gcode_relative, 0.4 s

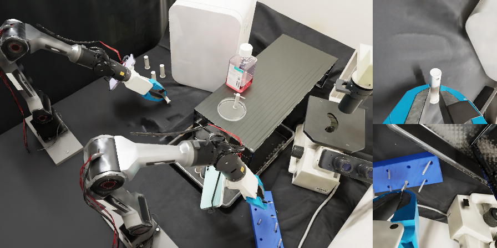R 292 -477 96, 36 -34 -87, 82 55 13, 2. L 407 93 42, 62 -25 -75, 70 -26 67, 10. Camera -108 -562 904, 44 44 -79, 71 -71 0

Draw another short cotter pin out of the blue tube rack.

T1 G91 G1 X0.0 Y0.0 Z0.0 A0.0 B0.0 C0.0 S0.0
T2 G91 G1 X-0.2 Y-2.0 Z2.2 A8.9 B-6.1 C-12.1 S0.0
